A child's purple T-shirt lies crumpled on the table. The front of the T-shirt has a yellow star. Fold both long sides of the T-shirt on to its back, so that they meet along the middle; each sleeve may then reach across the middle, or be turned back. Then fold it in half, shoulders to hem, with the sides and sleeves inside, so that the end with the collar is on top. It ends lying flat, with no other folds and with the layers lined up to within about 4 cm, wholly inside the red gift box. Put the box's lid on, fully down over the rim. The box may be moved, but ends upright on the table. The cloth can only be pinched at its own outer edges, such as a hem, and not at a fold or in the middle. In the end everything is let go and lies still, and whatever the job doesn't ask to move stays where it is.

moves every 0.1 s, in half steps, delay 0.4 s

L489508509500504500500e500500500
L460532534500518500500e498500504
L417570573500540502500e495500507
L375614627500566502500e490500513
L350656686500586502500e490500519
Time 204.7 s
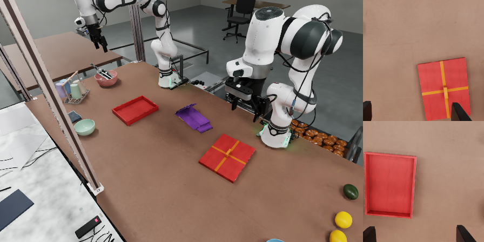C540 R370627579507599509424500565090e450574653 L558620398502600504433499574090e641572474

L390624653500568502500e494500515
L402644690500578502500e498500520
L419662730500594504500e503498525
L447624681500576504500e508498521
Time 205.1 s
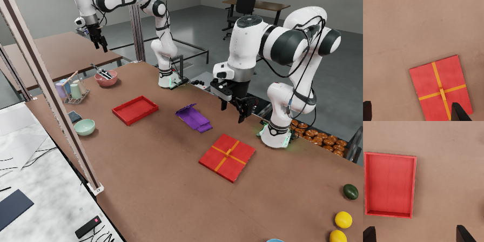C540 R370627579507599509424500565090e450574653 L545630409502600503450498587090e640572475

L467650734500588504500e509498523
L500668764502602504500e511498525
L511628703502580504500e512498519
L546646731502588504500e515498524
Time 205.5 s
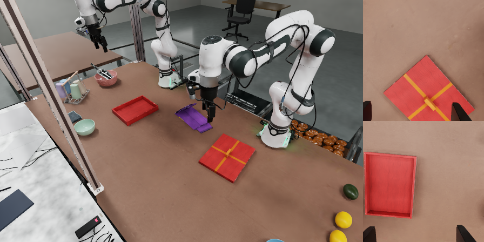C540 R370627579507599509424500565090e450574653 L528653439503600502490498600090e638572478

L580650733502598504500e517498524
L571610671502576504500e518498516
L601616676502580504500e520498516
L617610660502580504500e521498514
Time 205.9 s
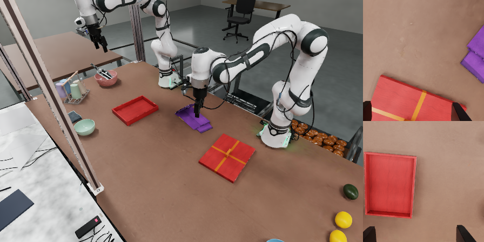C540 R370627579507599509424500565090e450574653 L525676476503600501535498594090e637572481

L632608650502584504500e522498515
L629592625502572504500e523498513
L598560580502552502500e521498506
L554528536502530502500e518498500
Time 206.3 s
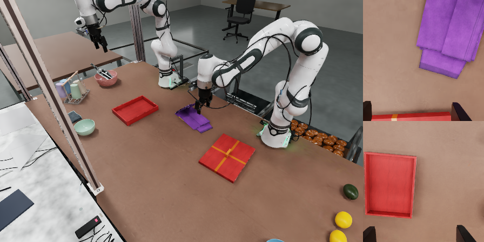C540 R370627579507599509424500565090e450574653 L536696506502600500571499570090e638572485

L521504508502514502500
L504494498502506502500
L500490498
L500490498
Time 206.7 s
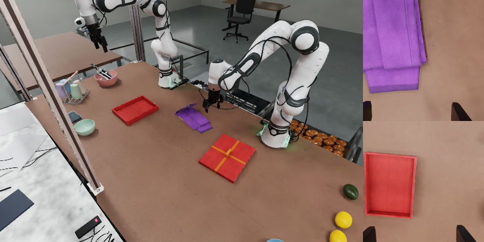C540 R370627579507599509424500565090e450574653 L554711525501600499591499542090e639572487

L500490498
L500490498
L502492498
L504492498
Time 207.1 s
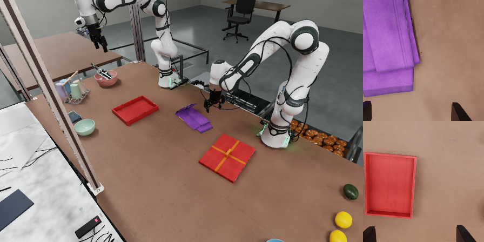C540 R370627579507599509424500565090e450574653 L555712526502600499592499539090e639572487

L506496501
L506498501
L504500502
L504502502
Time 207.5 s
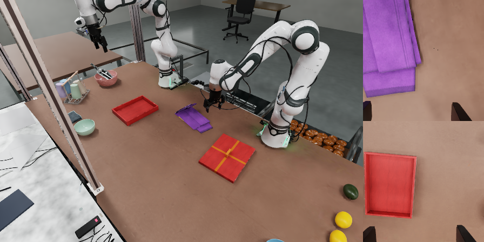C540 R370627579507599509424500565090e450574653 L555711525501600500593500538090e640572487

hold
hold
hold
hold
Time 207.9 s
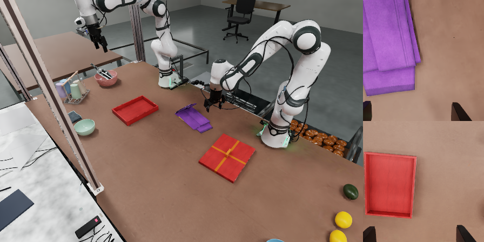C540 R370627579507599509424500565090e450574653 L555711525500600500593500538090e641572486

hold
L496520500500500500460
L496540498500500500460
L494568495500500500460
L493594493500502500466
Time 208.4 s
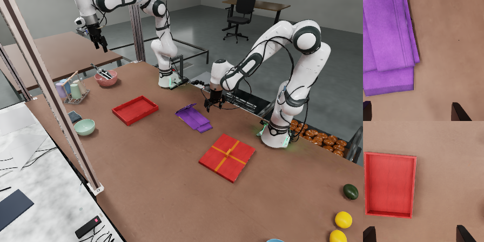C540 R370627579507599509424500565090e450574653 L556711525501600500593500538090e641572487

L491588495498502498483
L489592495498502498487
L487586492
L485578492
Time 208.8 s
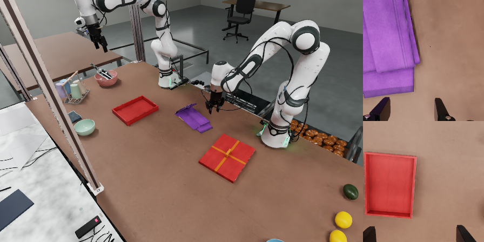C540 R370627579507599509424500565090e450574653 L556716525499600501592501538049e637573487

L487562492
L489554495
L486546496
L486542498
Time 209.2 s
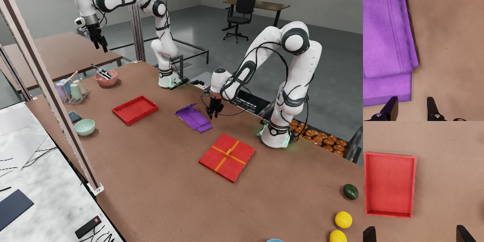C540 R370627579507599509424500565090e450574653 L556726524500600502592500538036e629574490

L486540500
L486538500
L486532502
L486532502
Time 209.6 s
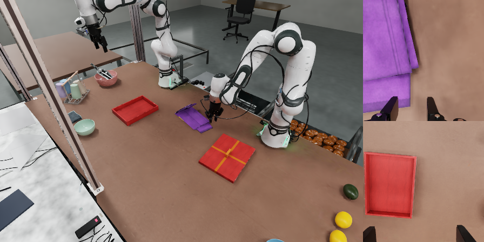C540 R370627579507599509424500565090e450574653 L556732523500600502593500537036e623576492

L487532505
L487534505
L489530505
L489526505
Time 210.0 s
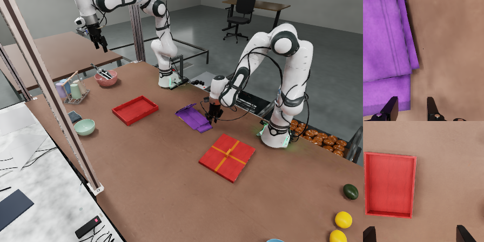C540 R370627579507599509424500565090e450574653 L556735523500600502593500537036e619578492

L489520505
L489516505
L489516505
L489516505
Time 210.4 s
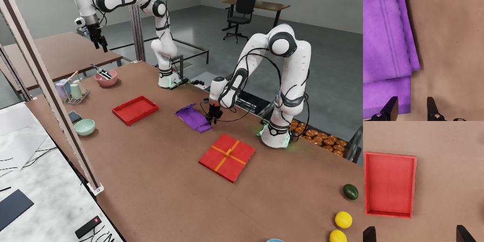C540 R370627579507599509424500565090e450574653 L556737523500600502593500537036e617579493

L491514505
L494512503
L496508502
hold
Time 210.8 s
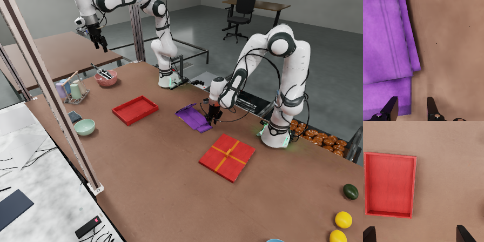C540 R370627579507599509424500565090e450574653 L555738523500600501593500537036e616579493

hold
L500496498
L500494496
L500494496
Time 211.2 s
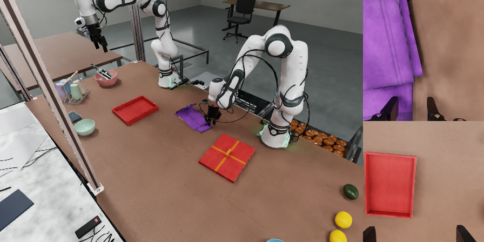C540 R370627579507599509424500565090e450574653 L554740524500600500593500537036e614580494

L502494496
L502494498
L502494498
L502494500
L502494500
L502494500500500500464
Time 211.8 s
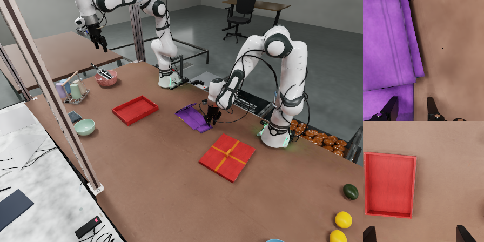C540 R370627579507599509424500565090e450574653 L554740524500600500593500538036e613581494

L504496500500500500464
L504498498500500500466
L506498499498500500483
L506500499498500498489
L506500499498500498489
L506500499500500498489
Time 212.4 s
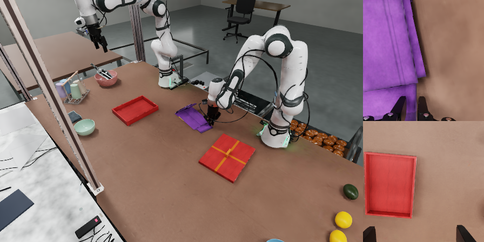C540 R370627579507599509424500565090e450574653 L553740524500600501593500538014e614581494

L504500498
hold
hold
hold
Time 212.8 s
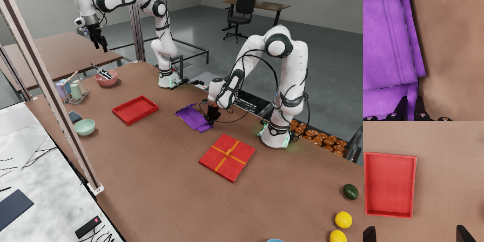C540 R370627579507599509424500565090e450574653 L554740523500600500593500537012e614580494

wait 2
L502498502
L502496502
L503470506500498500490
L505446507498496500490
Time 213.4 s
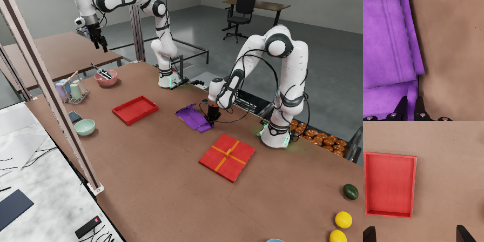C540 R370627579507599509424500565090e450574653 L554740523500600500593500537012e614580494

L507404511496494500490
L511368513496490500490
L512342517496488500490
L512330519496486502490
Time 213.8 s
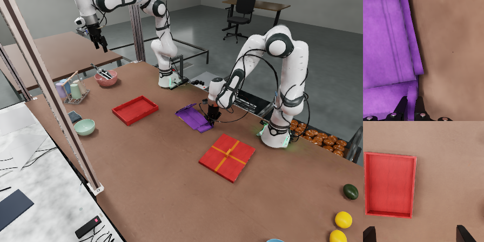C540 R370627579507599509424500565090e450574653 L555738524501600500592499538012e618579493

L513328524496484502490
L513334528496484502490
L514338532496482500490
L514344538494478497490
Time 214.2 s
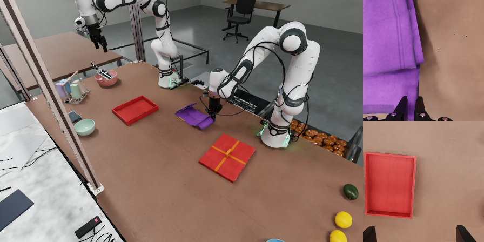C540 R370627579507599509424500565090e450574653 L556718524503600497591498542012e633574489

L517346546494474495490
L518348554493470493490
L520350559493468491490
L519350563493466491490
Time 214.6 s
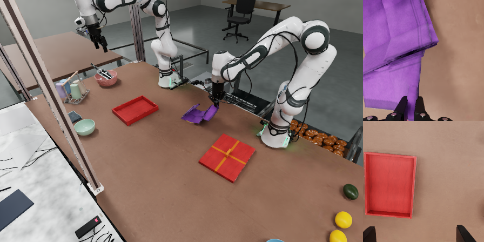C540 R370627579507599509424500565090e450574653 L560696526504600494588500548012e651572484

L517350562493466491490
L517350562491466491490
L515350562491466491490
L513350564491464491490
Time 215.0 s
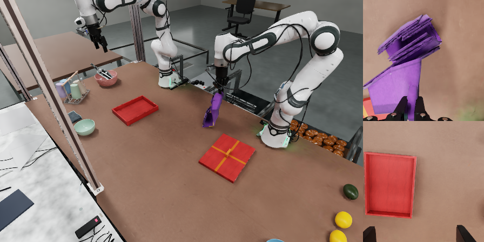C540 R370627579507599509424500565090e450574653 L565674531509599490580499560012e660572482

L511352566493464489490
L506354567493464487490
L504360571491464487490
L502364575492464485490
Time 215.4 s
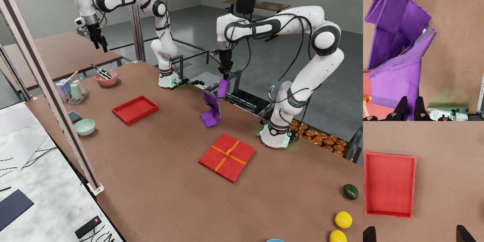C540 R370627579507599509424500565090e450574653 L572651537515598486570499572012e661572483

L510376590494464485490
L517386601494464483490
L526396610496464483490
L531402614496464483490
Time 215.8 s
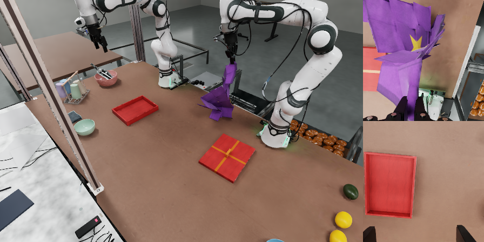C540 R370627579507599509424500565090e450574653 L581626544523596484555501583012e656572485

L533406616496466485490
L533406616496466485490
L524418605496470485490
L513430594498472486490
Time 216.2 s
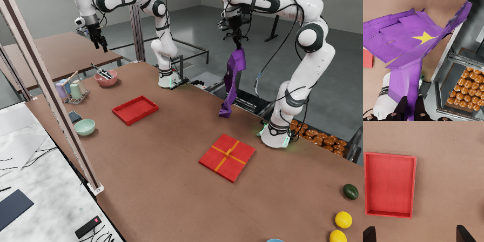C540 R370627579507599509424500565090e450574653 L590610555531594485543500590012e648572490

L490460569499480490490
L474482549499486492490
L466498534501490494490
L467504526500490496490
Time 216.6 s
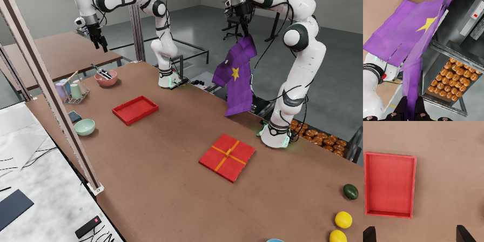C540 R370627579507599509424500565090e450574653 L601596568538592488530501595012e639573495

L469504525500490496490
L471506523500492496490
L473506521500494496490
L478506516
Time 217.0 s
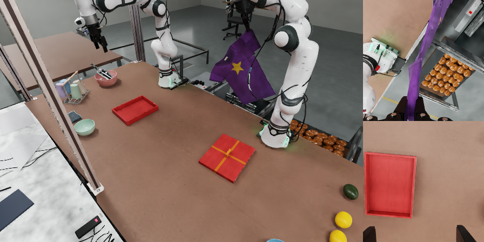C540 R370627579507599509424500565090e450574653 L603592573541590489526500597012e632575499

L485506510
L494502503
hold
L505496494
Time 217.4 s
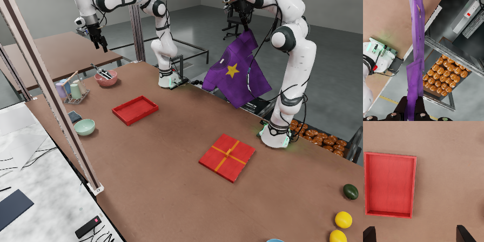C540 R370627579507599509424500565090e450574653 L600592575542590490523500597012e630576500

L505496494
L503498494
L503500494
L503502494
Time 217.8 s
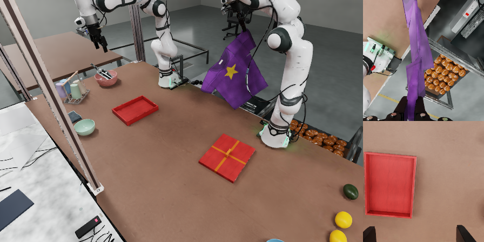C540 R370627579507599509424500565090e450574653 L599593576544589490523500597012e627577502

L503502494
L502502496
L502504496
L502504496
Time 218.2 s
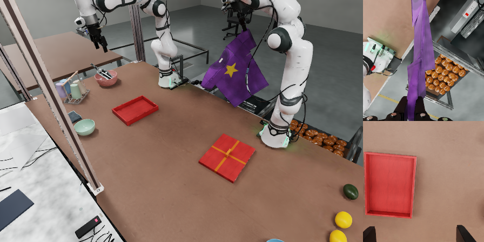C540 R370627579507599509424500565090e450574653 L599592576543590490523500597012e627577502

L500506498
L500504500
hold
hold
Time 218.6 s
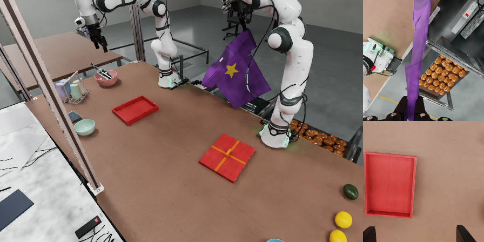C540 R370627579507599509424500565090e450574653 L599592576543590490522500597012e627577502

hold
hold
hold
hold
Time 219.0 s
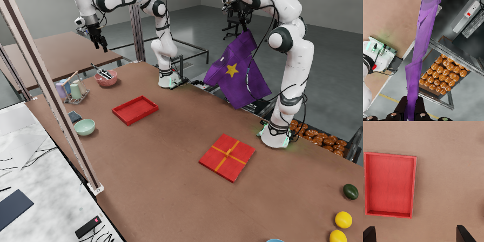C540 R370627579507599509424500565090e450574653 L599593575543590489522501597012e628577502

hold
hold
hold
hold
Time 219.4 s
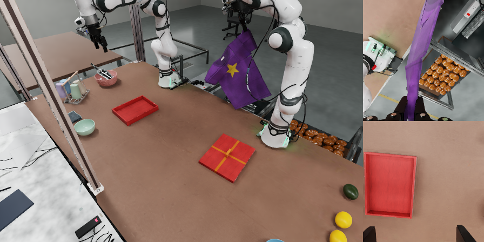C540 R370627579507599509424500565090e450574653 L599593576543590490522500598012e628577502

hold
hold
hold
hold
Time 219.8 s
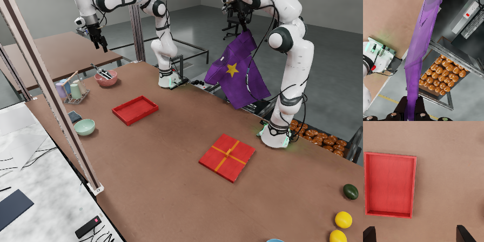C540 R370627579507599509424500565090e450574653 L599593576543590490522500597012e628577502

hold
hold
hold
hold
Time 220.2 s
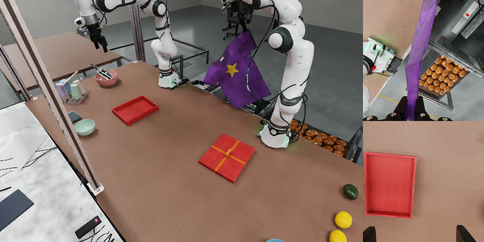C540 R370627579507599509424500565090e450574653 L599593576543590490522500597012e628577501

hold
hold
hold
hold
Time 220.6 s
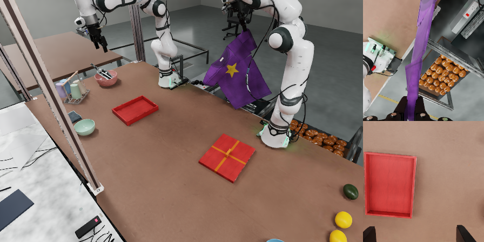C540 R370627579507599509424500565090e450574653 L599593576543590490522500597012e628577501

hold
hold
hold
hold
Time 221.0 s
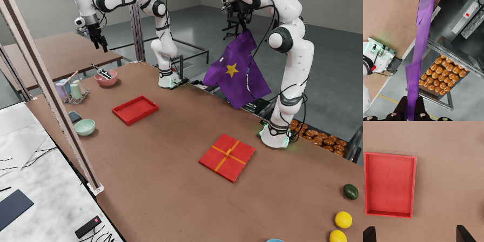C540 R370627579507599509424500565090e450574653 L599593576543590490522500597012e628577501

hold
hold
hold
hold
hold
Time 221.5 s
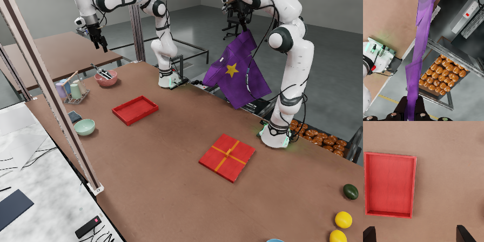C540 R370627579507599509424500565090e450574653 L599593576543590490523500597012e628577501

hold
hold
hold
hold
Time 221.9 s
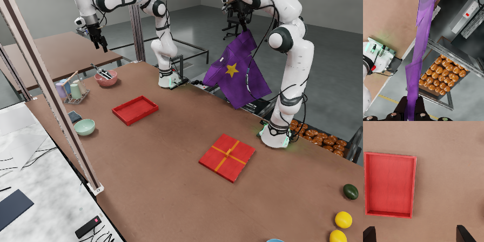C540 R370627579507599509424500565090e450574653 L599592576543590490523500597012e628577501

hold
hold
hold
hold
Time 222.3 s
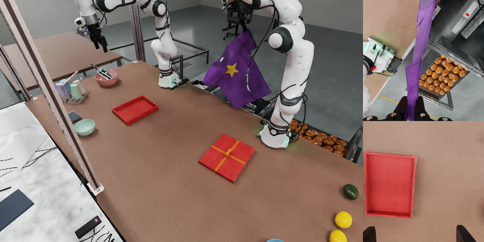C540 R370627579507599509424500565090e450574653 L599592576543590490523500597012e628577501

hold
hold
hold
hold
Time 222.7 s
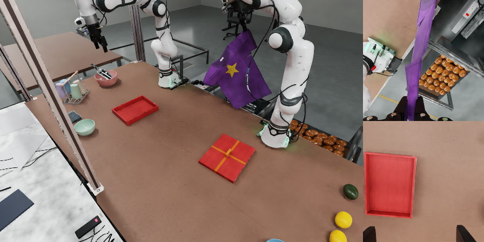C540 R370627579507599509424500565090e450574653 L599592576543590490523500597012e628577501

hold
L479510494504500500490
L459518489508500499490
L436532481512502499490
L422540475514502498490
L425542471514502500490
L427544472514502500490
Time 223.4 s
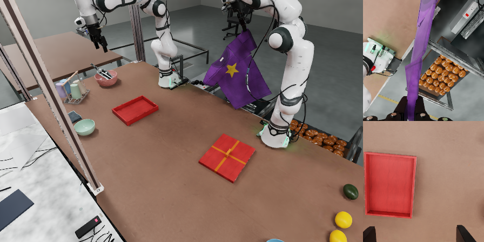C540 R370627579507599509424500565090e450574653 L598593576543590491522499597012e628577501

L429546474516502500490
L430546474516502502490
L430548474516502502490
L431550472516502502490
